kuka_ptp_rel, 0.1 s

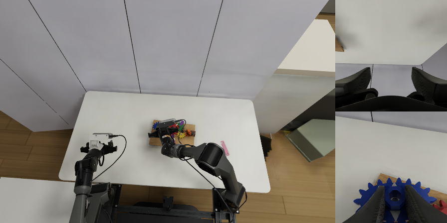R joints 62 122 -64 70 -40 -43, 368 48 107, 83 23 -50, 27 -96 0, 22. L joints 12 42 -24 -8 34 12, 220 325 190, 69 4 -72, -6 100 1, 71. Camera -95 6 1091, 49 0 -87, 3 -100 1

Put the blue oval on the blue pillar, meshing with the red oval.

R: PTP_REL {A1 -0.09, A2 0.41, A3 0.03, A4 -0.64, A5 -0.11, A6 0.65}
R: GRIP(0.0)
L: GRIP(71.6)
